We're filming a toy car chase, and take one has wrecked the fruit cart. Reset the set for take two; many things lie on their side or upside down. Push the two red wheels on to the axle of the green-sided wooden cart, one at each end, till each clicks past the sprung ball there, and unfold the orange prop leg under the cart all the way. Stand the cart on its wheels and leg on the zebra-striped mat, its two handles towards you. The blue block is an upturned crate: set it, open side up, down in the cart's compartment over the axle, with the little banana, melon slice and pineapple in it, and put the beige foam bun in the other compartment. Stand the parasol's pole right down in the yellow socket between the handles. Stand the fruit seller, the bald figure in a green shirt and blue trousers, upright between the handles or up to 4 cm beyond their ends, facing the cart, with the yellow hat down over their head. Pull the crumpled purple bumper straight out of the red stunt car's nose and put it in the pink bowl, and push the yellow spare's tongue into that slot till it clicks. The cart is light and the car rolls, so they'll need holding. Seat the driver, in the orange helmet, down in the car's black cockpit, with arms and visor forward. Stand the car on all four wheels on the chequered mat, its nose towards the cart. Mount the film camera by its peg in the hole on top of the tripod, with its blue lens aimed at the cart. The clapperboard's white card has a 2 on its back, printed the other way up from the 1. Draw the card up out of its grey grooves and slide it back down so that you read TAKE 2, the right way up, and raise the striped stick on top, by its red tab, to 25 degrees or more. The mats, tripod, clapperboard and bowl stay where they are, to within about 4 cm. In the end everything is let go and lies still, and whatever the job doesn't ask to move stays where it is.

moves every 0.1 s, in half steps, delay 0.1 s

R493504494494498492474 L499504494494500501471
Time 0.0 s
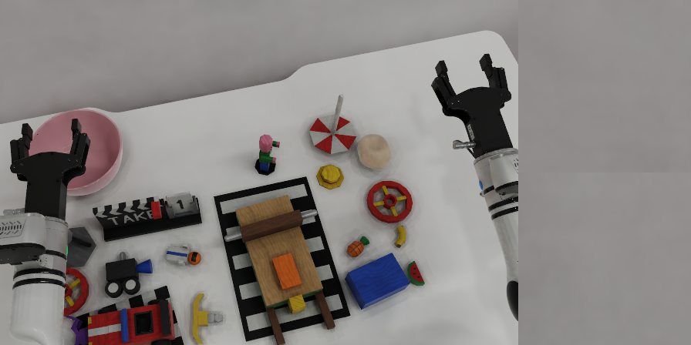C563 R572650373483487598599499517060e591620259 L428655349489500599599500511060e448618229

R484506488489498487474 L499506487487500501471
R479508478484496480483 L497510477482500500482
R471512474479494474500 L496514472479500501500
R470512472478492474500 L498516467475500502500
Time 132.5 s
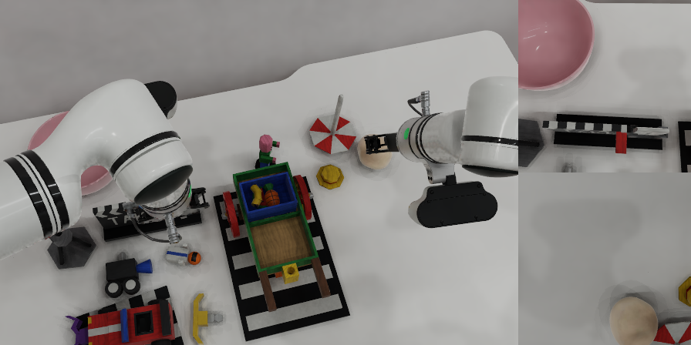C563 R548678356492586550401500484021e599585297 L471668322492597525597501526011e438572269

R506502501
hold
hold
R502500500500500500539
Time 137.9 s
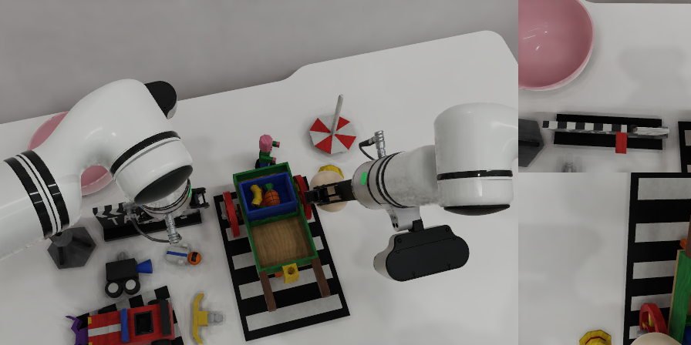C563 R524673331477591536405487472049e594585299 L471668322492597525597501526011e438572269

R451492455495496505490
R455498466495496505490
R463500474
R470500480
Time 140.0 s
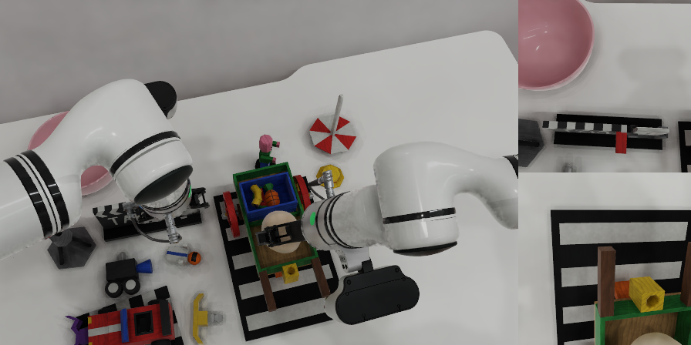C563 R508678318471591529407480470049e583589298 L471668322492597525597501526011e438572269

R499514498
R499516498
R499514498
R500508500
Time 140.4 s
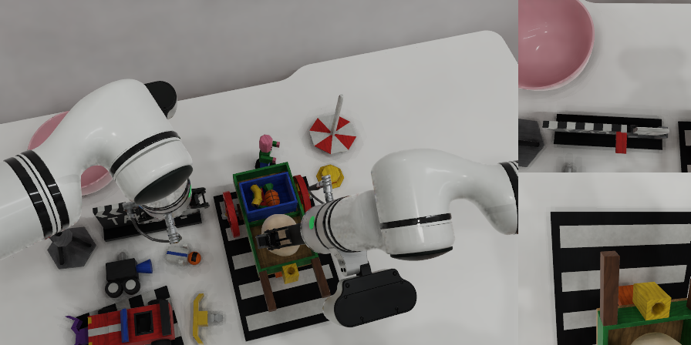C563 R508680318471591529407480470049e583590298 L471668322492597525597501526011e438572269

hold
hold
hold
hold
R499500498500498500514
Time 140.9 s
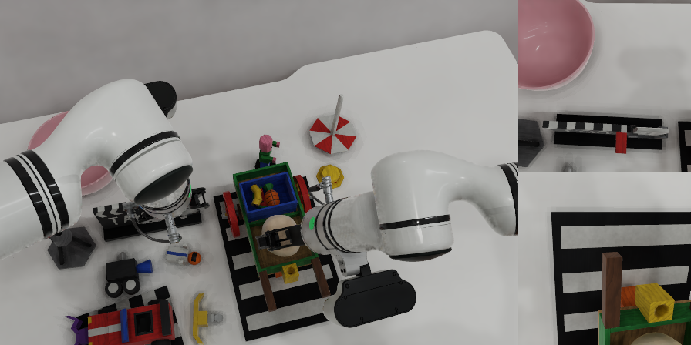C563 R508681318471591529407480470049e583591298 L471668322492597525597501526011e438572269

R498500500500500500512
R500500500500500500510
hold
hold
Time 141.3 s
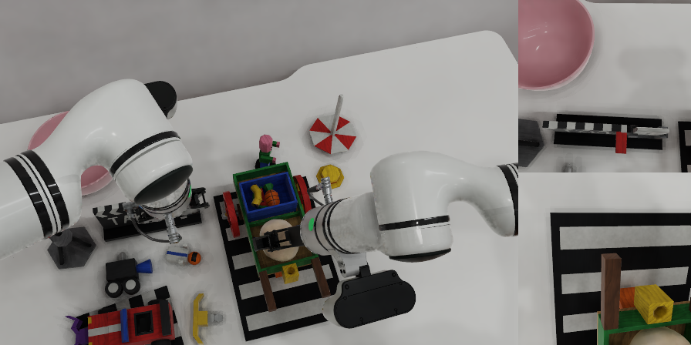C563 R508681318471591529407480470059e583591298 L471668322492597525597501526011e438572269

hold
hold
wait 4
R500488500 L495500495499492498540
R500476500 L491502487499486494540
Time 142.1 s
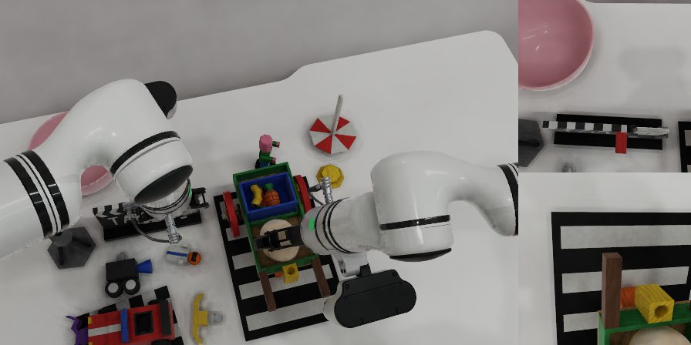C563 R508680318471591529407480470059e583590298 L471668322493597525596501527017e437572269

R500466502 L482504479498476489536
R500464502 L481504475497472485517
R499468504 L480504472496468485507
R497474503 L478506472496468485500
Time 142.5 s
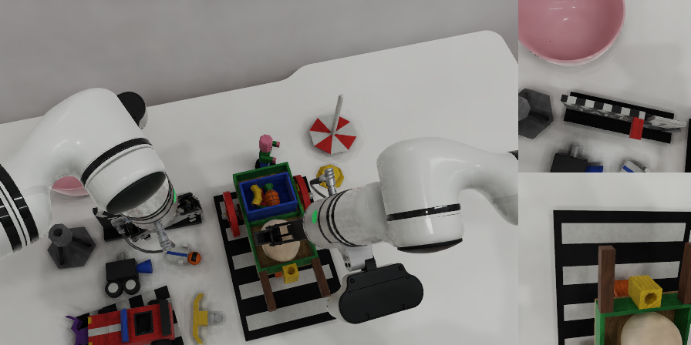C563 R508674318471591528407480469059e584587299 L468669317496597522590493543058e433573266

R498486501 L478506472496468485500
R498494500 L478506470496466485500
L480504471496466485500
L480504471493468486500
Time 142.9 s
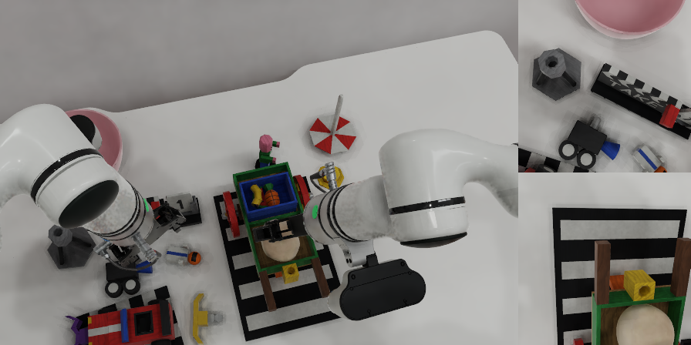C563 R508672318471591529407480469059e584586300 L464670312502598519576486564059e426575260

L480506472493468486500
L478506472493466486500
L478506472493466486500
L480504472493466486500
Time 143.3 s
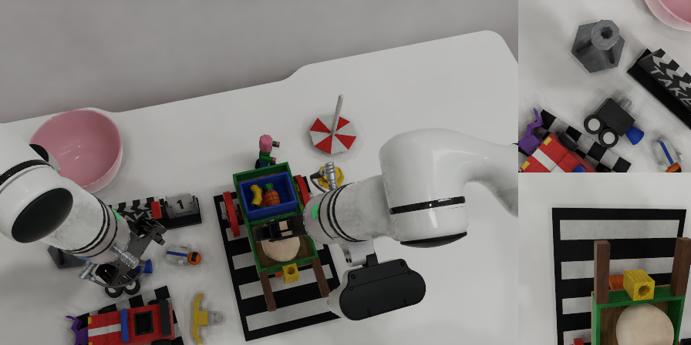C563 R508672318471591529407480470059e584586300 L460671305509599515554483582059e420576253

L480504472491466487500
L478504472491466487500
L476506472491466487500
L477506470490466489500
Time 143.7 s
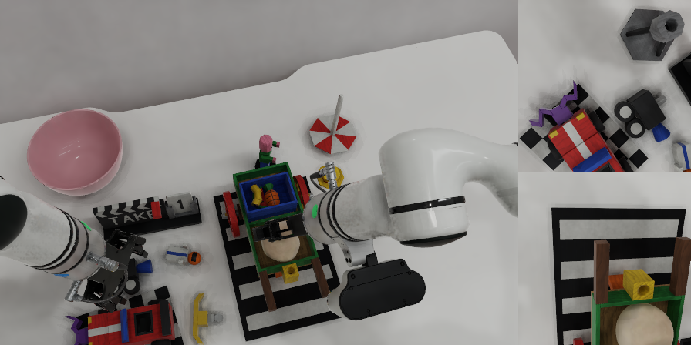C563 R508672318471591529407480470059e584586300 L456672300514598512534484593059e416577248

L480504472490466489500
L480504472490468489500
L478506472488468489500
L479506474490470491500
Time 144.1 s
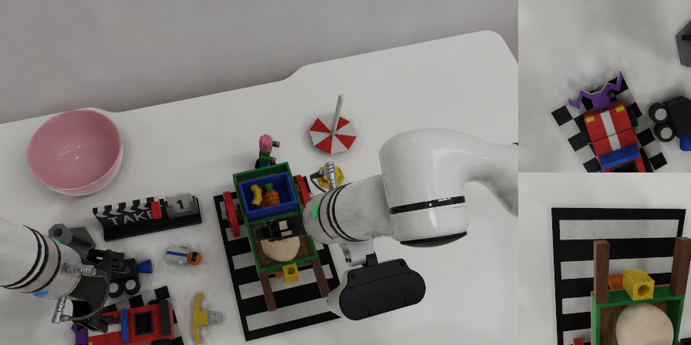C563 R508672318471591529407480470059e584586300 L452673294520598508507491599059e413578242

L484504482493478494500
L489502485493484494500
L491500487493484494500
L489502487495484497500
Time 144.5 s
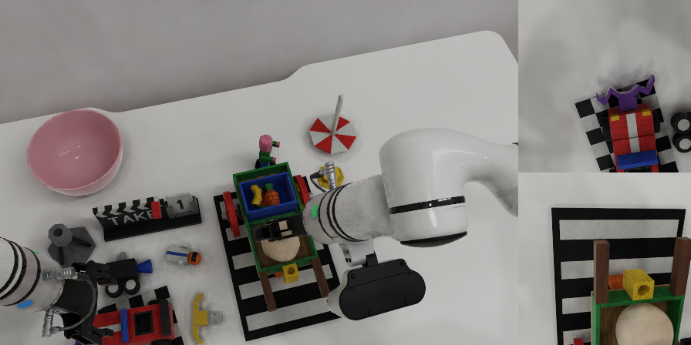C563 R508672318471591529407480470059e584586300 L450674290523597506493496600059e411578239

L488502489495488497500
L490502489495488497500
L490502489495486497500
L494502490497490497500
